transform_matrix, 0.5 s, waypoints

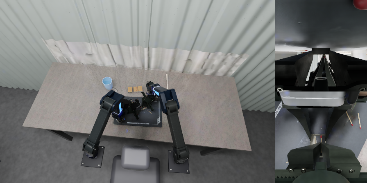R 385 -29 27, -21 40 -89, 88 48 1, 1. L 368 -11 16, 40 -75 -53, 88 47 0, 32. Camera -100 -21 1161, 48 3 -88, 6 -100 0
right matrix: -0.431 0.878 -0.209 0.385 0.781 0.479 0.401 -0.029 0.452 0.010 -0.892 0.027; gripper: 0.001
left matrix: -0.255 0.881 0.398 0.368 0.470 0.473 -0.745 -0.011 -0.845 -0.003 -0.535 0.016; gripper: 0.032

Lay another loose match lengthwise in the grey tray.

right matrix: -0.439 0.874 -0.209 0.389 0.784 0.486 0.387 -0.035 0.440 0.006 -0.898 0.027
left matrix: -0.271 0.879 0.393 0.369 0.474 0.477 -0.740 -0.010 -0.838 -0.014 -0.546 0.016; gripper: 0.021
